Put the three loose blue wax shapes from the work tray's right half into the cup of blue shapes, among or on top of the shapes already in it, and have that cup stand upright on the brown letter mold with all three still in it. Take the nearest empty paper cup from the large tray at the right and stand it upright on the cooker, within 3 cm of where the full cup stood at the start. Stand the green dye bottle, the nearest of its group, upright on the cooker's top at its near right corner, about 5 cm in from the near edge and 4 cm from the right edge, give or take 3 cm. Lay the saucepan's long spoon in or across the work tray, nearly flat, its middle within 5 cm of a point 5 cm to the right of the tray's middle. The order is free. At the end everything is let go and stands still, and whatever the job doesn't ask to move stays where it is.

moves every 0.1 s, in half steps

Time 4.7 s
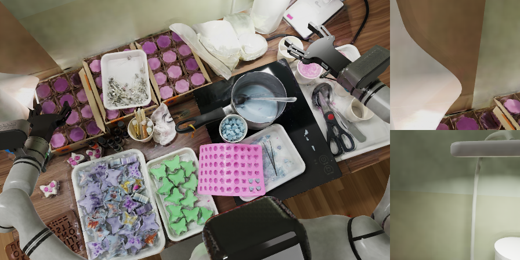C576 R558690354443527577580499560066e595681239 L403722318494558581600497509066e446679213

R500506483486502491460
R497510465471502481460
R500514447459500465470e573472539
R502518435451502457489e583458584
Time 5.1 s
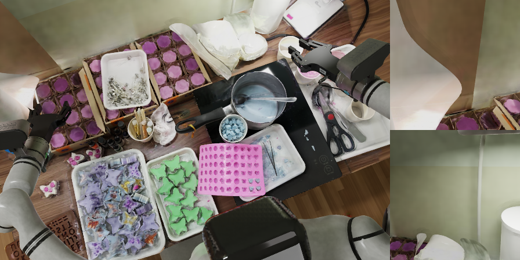C576 R557693345450554568582505557026e603677246 L403722318494558581600497509066e446679213

R506516430451500453500
R506514430450500455500
R503510425449500457500
R501510418449500459500
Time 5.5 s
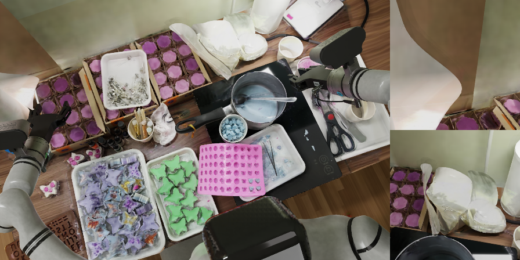C576 R557698330469584544584504554024e610667272 L403722318494558581600497509066e446679213

R500510411448500461500
R498510404447500462500e455418603
R497514393451500466500e473416577
R504512393452502466500
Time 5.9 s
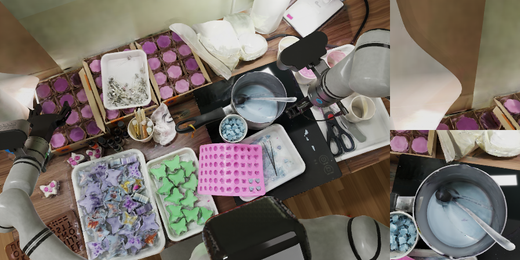C576 R557702306497600502587501550024e600651294 L403722318494558581600497509066e446679213

R500510415464502477500
R497506442477500486500
R499504468488500492500e495484509
R497500490e502486505
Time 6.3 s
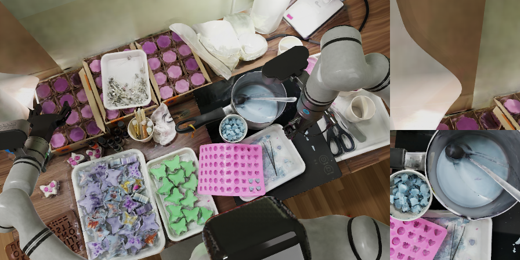C576 R557704295507599487587500549024e595647298 L403722318494558581600497509066e446679213

hold
hold
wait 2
R506508496501474504500
R510518489502448507500
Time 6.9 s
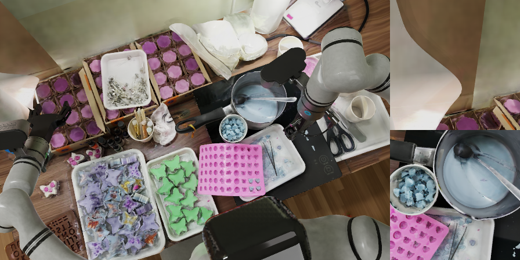C576 R557704295507599489579501561024e597646298 L403722318494558581600497509066e446679213

R516524484502438505500
R516524484504434506500e541476493
R514524484504434508500e549468492
R519522488504434508500
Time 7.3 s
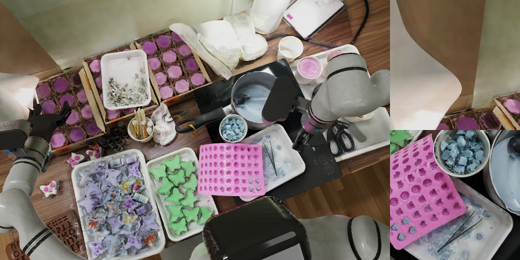C576 R560709291506600494540503592024e604644296 L403722318494558581600497509066e446679213

R517524487502434507500
R516526484502434505500e538488482
R514524484502434505500e539486480
R517522487504434508500
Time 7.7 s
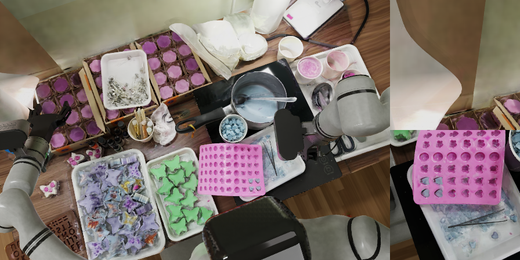C576 R562714288504600498496502600024e610642293 L403722318494558581600497509066e446679213

R515520488500444506500
R515518486497454503500
R506510494499476502500
R503504497
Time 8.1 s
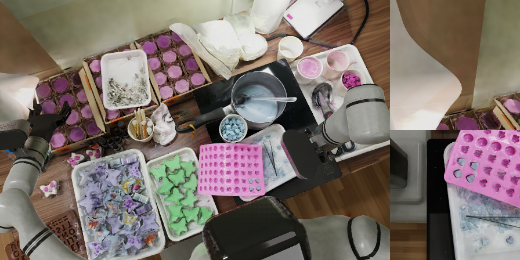C576 R565717286501600498464502593024e615642289 L403722318494558581600497509066e446679213

hold
hold
hold
R487520493
R472542488
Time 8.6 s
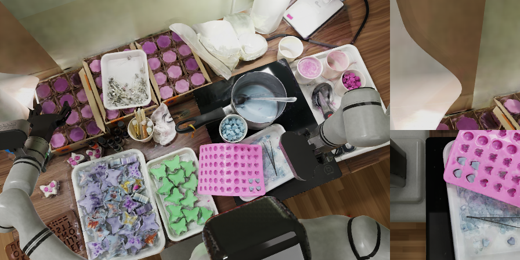C576 R564720285502600498464502593024e614645288 L403722318494558581600497509066e446679213

R462560487501500503500
R460570486503500503500
R476560489
R487546495
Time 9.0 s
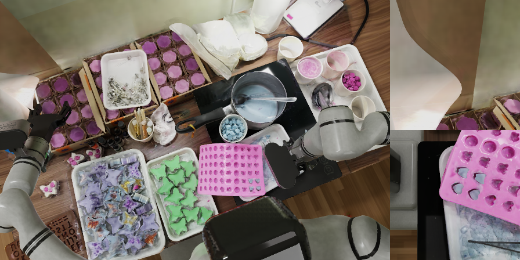C576 R558731283501600500464500593024e610653286 L403722318494558581600497509066e446679213

R498532499
R499524497
R498514499500500500490
R498508499500500500490
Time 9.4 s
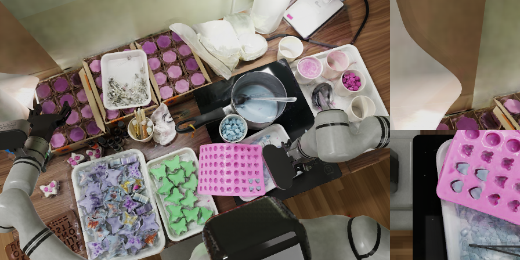C576 R558737284501600500464500593018e610656284 L403722318494558581600497509066e446679213

R498504499500500500494
hold
R500502500500498500491
R500502500500498500491
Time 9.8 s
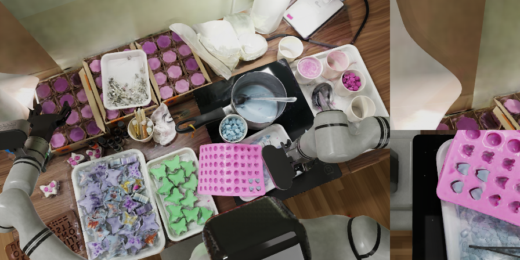C576 R558737283501600500464500593010e610655285 L403722318494558581600497509066e446679213

R500468500500500500495
R500432500
R501426503
R504436501e491476525
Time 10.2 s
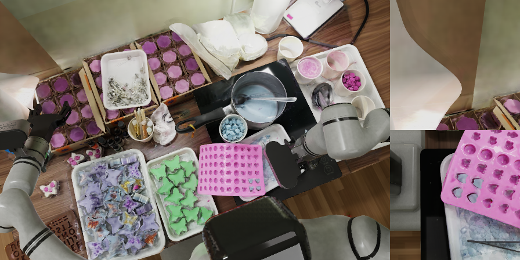C576 R557727283500600500464500593009e609652288 L403722318494558581600497509066e446679213

R504464501
R501490503
R501498503
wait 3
R473484516
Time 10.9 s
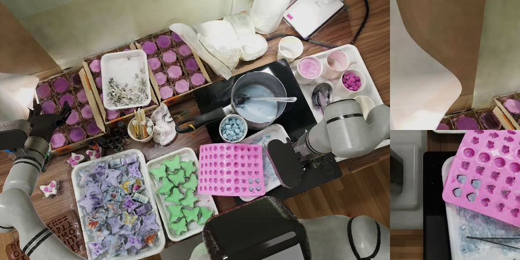C576 R557722284501600500464501593009e606650291 L403722318494558581600497509066e446679213

R447470530
R413456542
R401450546
R391458551
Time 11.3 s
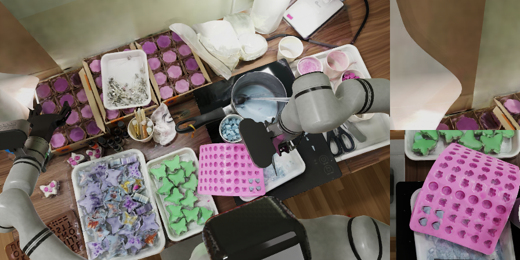C576 R544714292501600500465500594009e592646300 L403722318494558581600497509066e446679213

R388470552e401458533
R404498543e421474519
R422518534
R461536516
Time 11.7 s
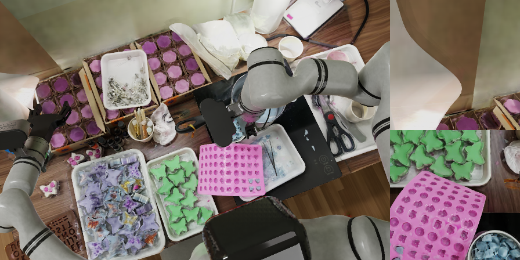C576 R524714302501600500464500593009e575641304 L403722318494558581600497509066e446679213

R482544502
R499530497
R499510497
hold
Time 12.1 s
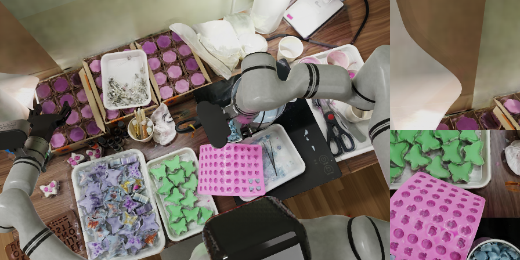C576 R523718302501600500464500593009e574644303 L403722318494558581600497509066e446679213

hold
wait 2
R498500499499500502508
R500500500500500500508
R503474499500500500506
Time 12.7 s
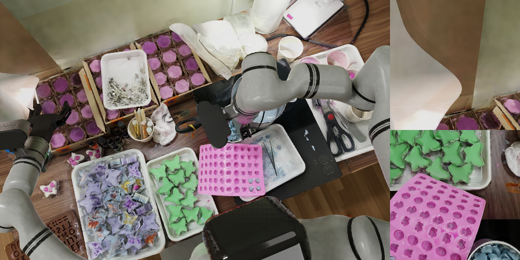C576 R523718301500600500464500593015e575644303 L403722318494558581600497509066e446679213

R506450500
R547456493502500501509
R588474484503500499509
R615494479499502497506
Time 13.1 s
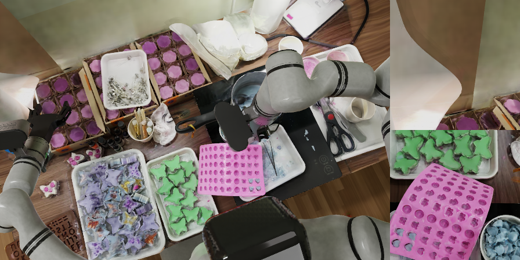C576 R534711299499600500463500593024e584641303 L403722318494558581600497509066e446679213

R615504481
R610518482
R598526481
R572524487
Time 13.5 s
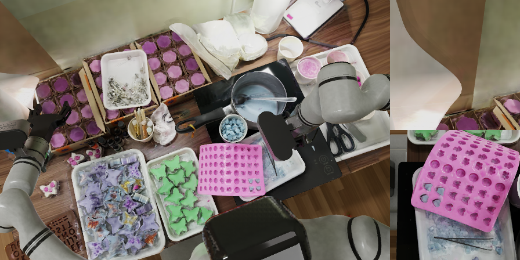C576 R553714295500600499463500593024e604643296 L403722318494558581600497509066e446679213

R551518493
R526510499
R511502500
hold
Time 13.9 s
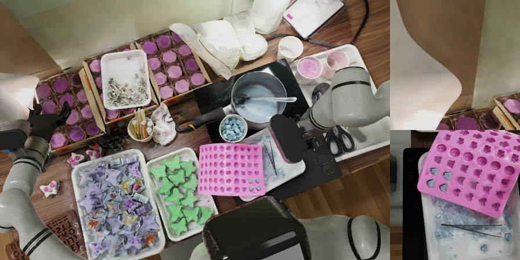C576 R558716294500600499464501593024e609643293 L403722318494558581600497509066e446679213

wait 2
R492524497
R484546492
R477566488
R476578489
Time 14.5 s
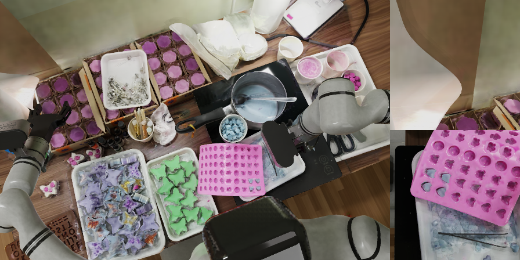C576 R556724293500600500464500593024e607648292 L403722318494558581600497509066e446679213

R484564492
R491546495
R497532497
R499524496
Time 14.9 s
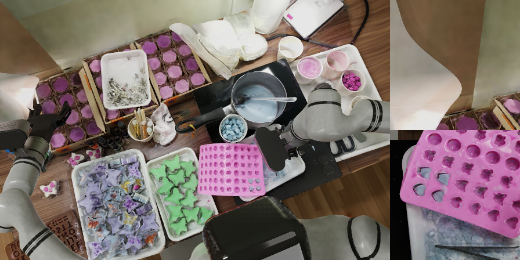C576 R554735292500600500464500593024e606654288 L403722318494558581600497509066e446679213

R499516497500498500490
R500510500500498500490
R500504500500500500493
R501504498
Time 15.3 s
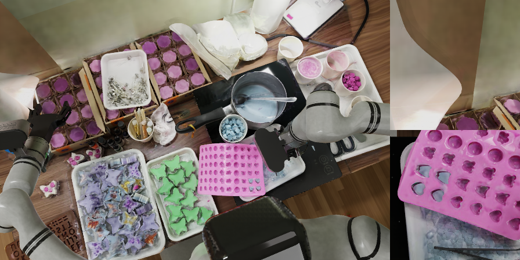C576 R554737292500600500464500593015e606655288 L403722318494558581600497509066e446679213

R501504498500500500491
R499502497500500500491
R498468499500500500495
R499434497
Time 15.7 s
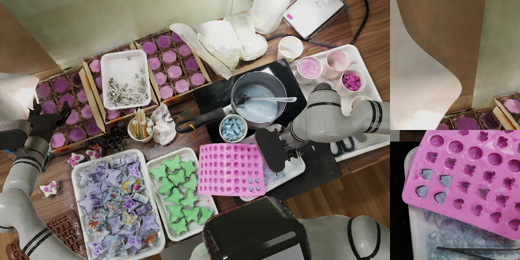C576 R554733292500600500464500593009e606653289 L403722318494558581600497509066e446679213

R501426503
R505434504
R503464503
R501490503e496502501
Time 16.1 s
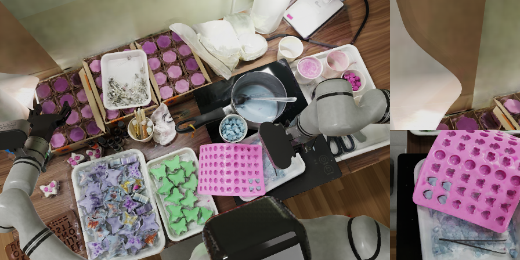C576 R554722292500600500464500593009e605648293 L403722318494558581600497509066e446679213

hold
hold
hold
hold
R477480505500514500500
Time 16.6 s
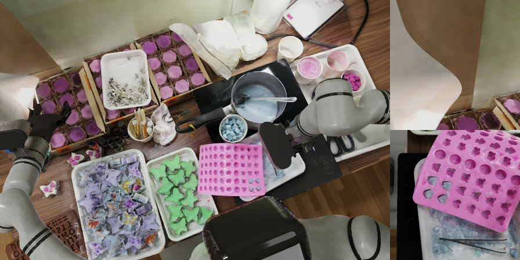C576 R553722292500600500466500594009e603649293 L403722318494558581600497509066e446679213

R456458510500528500500
R420446516500542500500
R400446520500554500500
R383464520501556503500
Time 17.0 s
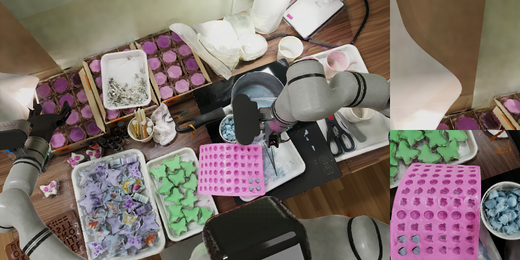C576 R538712297500600500502500600009e587647300 L403722318494558581600497509066e446679213

R385484519500558500500e392470524
R403506517500548500500e415476513
R418518516501538503500
R456536506500520500500
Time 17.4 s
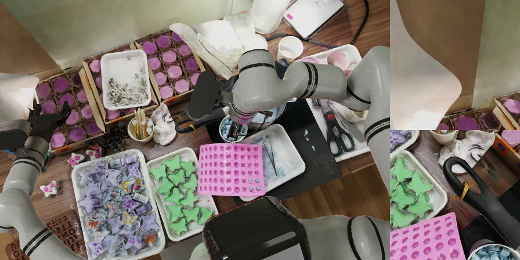C576 R520714300500600500535500594009e571644303 L403722318494558581600497509066e446679213

R481544500500506500500
R497528497
R499510497
hold
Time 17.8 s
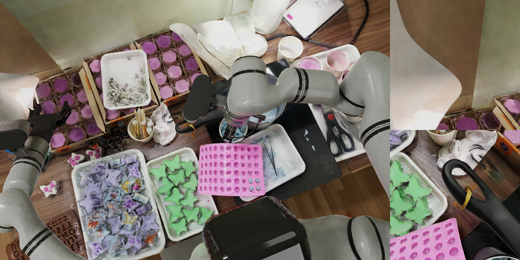C576 R519719300500600500537500593009e569647301 L403722318494558581600497509066e446679213

hold
hold
R500498500500500500509
R500498500500500500509
R502474501500502500506
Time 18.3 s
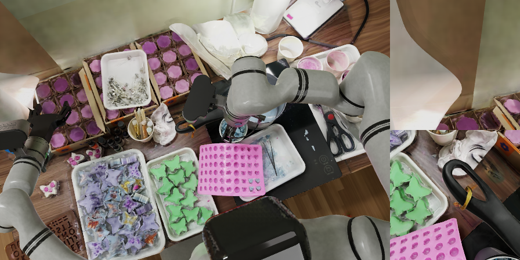C576 R519719300500600500536500593015e569647301 L403722318494558581600497509066e446679213

R506450500
R539462499502526501508
R572484494502550501508
R594506493499556497506
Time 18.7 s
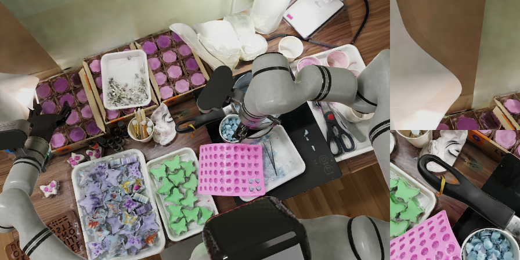C576 R528712298499600500558500581023e577646302 L403722318494558581600497509066e446679213

R592514492499556497500e591508489
R588516491501554498500e592502486
R585514494500552500500
R570512495500542500500
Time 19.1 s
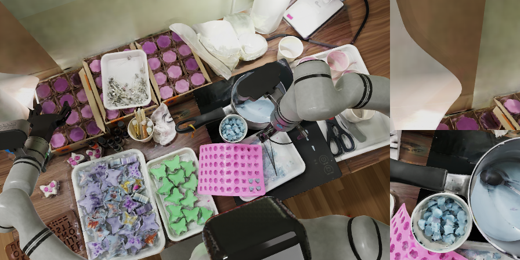C576 R543715296500600500582500557024e592648299 L403722318494558581600497509066e446679213

R556510497501534498500
R529504497500518500500
R513502500e515488499
Re505486504
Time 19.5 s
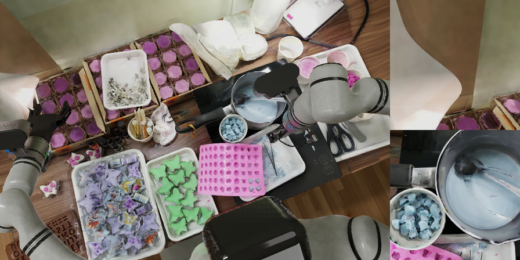C576 R550716296500600500590501544024e600648296 L403722318494558581600497509066e446679213

hold
hold
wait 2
R495522507
R491546514
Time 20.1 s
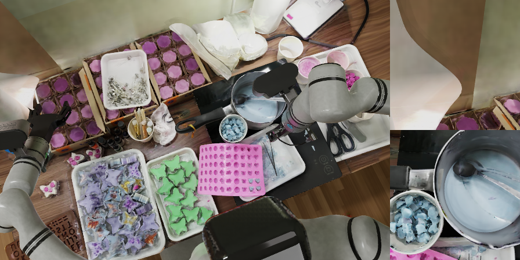C576 R549719297500600500590500544024e600649295 L403722318494558581600497509066e446679213

R487568512
R487578512
R492566506
R496548499
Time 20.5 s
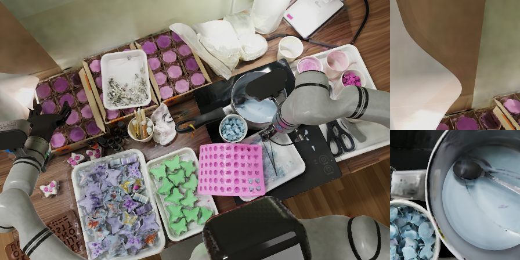C576 R548732299500600500590500544024e599654292 L403722318494558581600497509066e446679213

R499532497
R499524497
R499514497500500500490
R499508497500500500490
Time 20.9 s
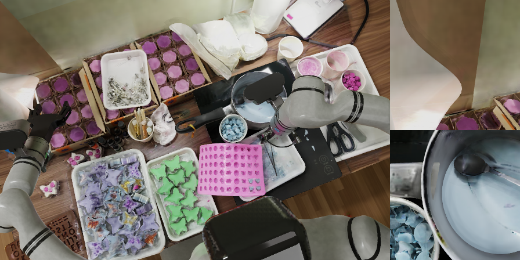C576 R547736299500600500590500544019e599656291 L403722318494558581600497509066e446679213

R500504500500500500493
R501504498
R501504498498500499491
R501504498498500499491
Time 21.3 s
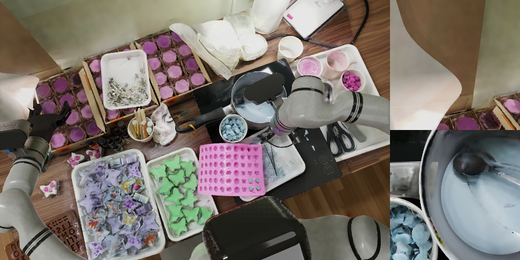C576 R548737299500600500590500544010e599656291 L403722318494558581600497509066e446679213

R498468499500498500495
R498432499
R501426504
R503436503
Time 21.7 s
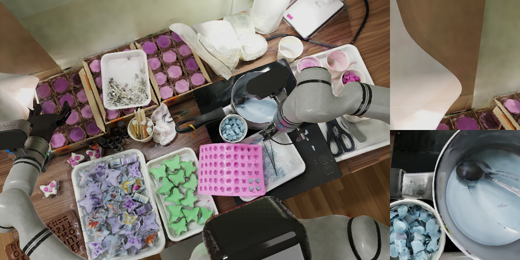C576 R547725299500600500590500544009e598652294 L403722318494558581600497509066e446679213

R502464501
R501488503
hold
Re498508495
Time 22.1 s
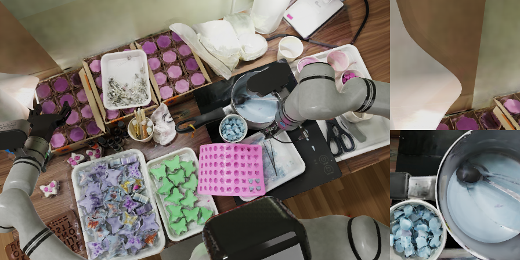C576 R547722299500600500589500545009e598650295 L403722318494558581600497509066e446679213

Re498508495
hold
hold
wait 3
R497474501
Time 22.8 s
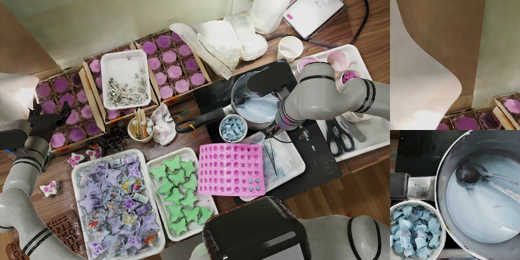C576 R547721299500600500590500544009e597651296 L403722318494558581600497509066e446679213

R494446500500498500491
R454440509502480501491
R420450516502464501504
R394470518500456500500
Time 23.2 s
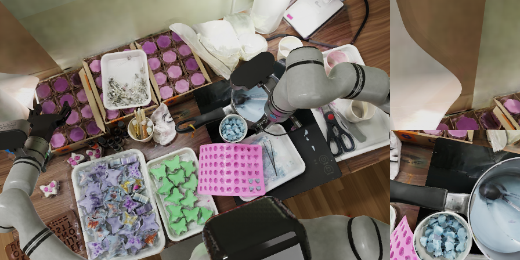C576 R539712301500600500583500555009e589645301 L403722318494558581600497509066e446679213

R390490517500452500490e398462526
R407510512501462503491e422478511
R429524509501474503504
R463536504500486500500
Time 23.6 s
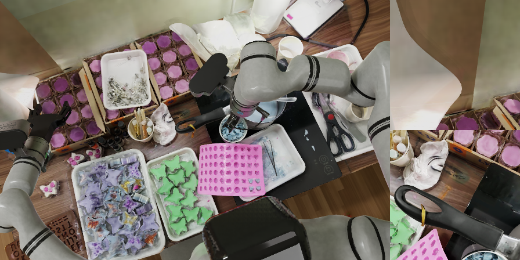C576 R521715304500600500564500577009e572642304 L403722318494558581600497509066e446679213

R484540498500496500490
R498524499
R499508497500500500504
hold
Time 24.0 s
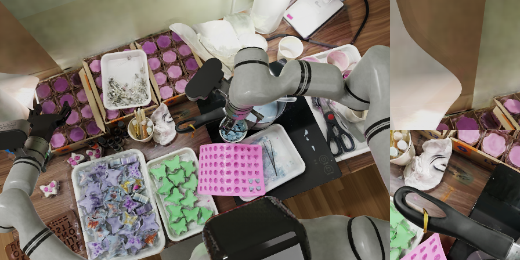C576 R520719304500600500564500577009e571644303 L403722318494558581600497509066e446679213

R498500499500500500490
hold
R500500500500500500514
R500498500500500500509
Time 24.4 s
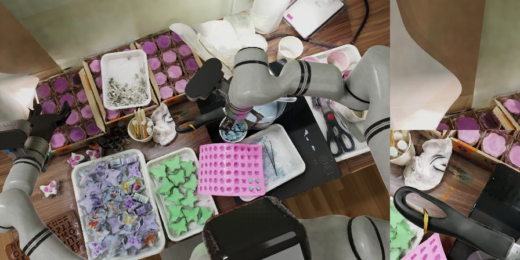C576 R520719304500600500564500577014e571643303 L403722318494558581600497509066e446679213

R501472503500498500506
R504444506499496497500
R537440539495478485506
R570452567488462474506
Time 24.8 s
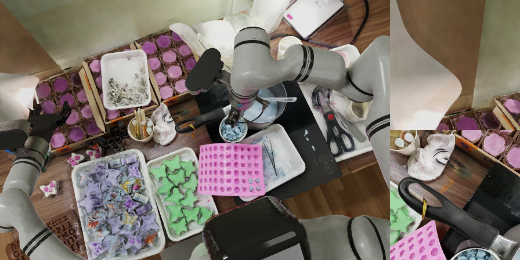C576 R525710308508600496553499585021e569637305 L403722318494558581600497509066e446679213

R583460578487462470500
R580466575487462472500
R562474560491470478500
R545480546493480483500
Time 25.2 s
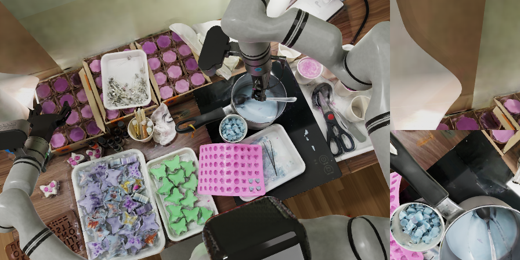C576 R540704322527596492529500596023e564628306 L403722318494558581600497509066e446679213

R522488522497488490500
R504494508
R498498499
hold
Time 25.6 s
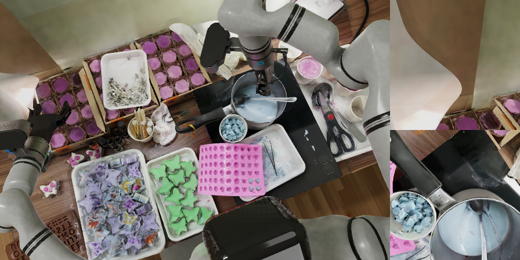C576 R542703324530595492526500597023e562627306 L403722318494558581600497509066e446679213

hold
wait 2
R496534501499500497500
R491568501499500496500
R492586497499498496500
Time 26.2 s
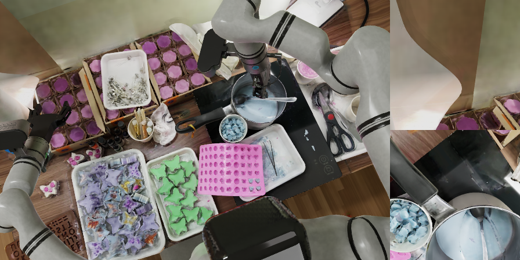C576 R541712324532594492526499597023e560630304 L403722318494558581600497509066e446679213

R499586496
R509572493
R513558492
R510532497498498499477
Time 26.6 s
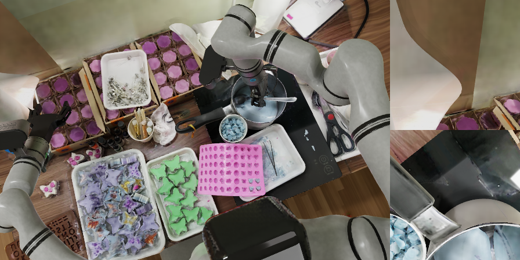C576 R543725323533594492525500597018e559637303 L403722318494558581600497509066e446679213

R503510499498498499477
R497500501500500500487
R497498501500500500492
R498498499500500500492
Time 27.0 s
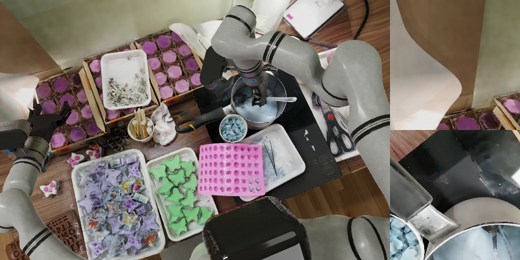C576 R543725323533594491526500597009e559638303 L403722318494558581600497509066e446679213

R496498499500500500492
R496476499
R498454499
R499434504
